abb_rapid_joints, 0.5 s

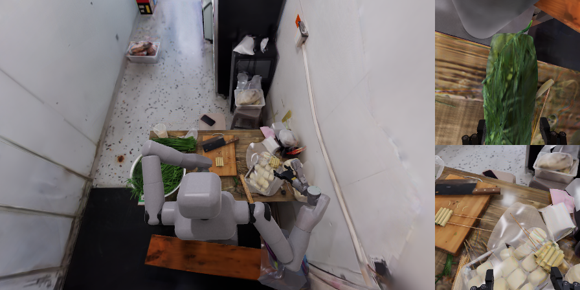R joints -52 32 76 -126 31 44 68, 265 -435 288, 74 33 -58, 41 -91 1, 70. L joints -108 8 132 -111 -29 10 -57, 214 72 65, -24 15 -96, -31 93 22, 69. Camera -101 -38 1332, 46 -1 -89, -1 -100 1
T_ROB_R: MoveAbsJ [-51.5,31.6,75.6,-125.8,31.4,44.4,67.6], vmax, fine, tool0;
T_ROB_R: g_MoveTo 70.0;
T_ROB_L: MoveAbsJ [-107.8,8.4,132.2,-110.6,-28.9,10.2,-57.1], vmax, fine, tool0;
T_ROB_L: g_MoveTo 68.6;

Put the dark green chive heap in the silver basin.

T_ROB_L: MoveAbsJ [-101.9,9.8,132.4,-108.4,-23.6,11.1,-57.4], vmax, fine, tool0;
T_ROB_L: g_MoveTo 69.8;
